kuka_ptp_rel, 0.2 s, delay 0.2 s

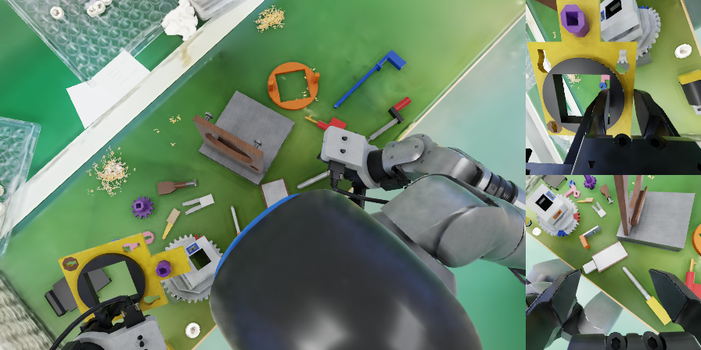R joints 38 -31 -14 -58 27 52 35, 112 -135 112, 45 53 -72, 55 -80 -24, 82. L joints 27 69 32 -26 5 -24 -67, 171 215 141, 25 -38 -89, -81 41 -41, 28. Camera 91 14 765, 14 -13 -98, -69 -72 0

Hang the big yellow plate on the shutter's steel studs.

R: PTP_REL {A1 3.07, A2 4.13, A3 3.33, A4 0.51, A5 -1.32, A6 -7.64, A7 1.49}
L: PTP_REL {A1 -2.32, A2 -0.89, A3 -1.73, A4 -3.90, A5 1.98, A6 -1.81, A7 2.94}
L: GRIP(0.0)
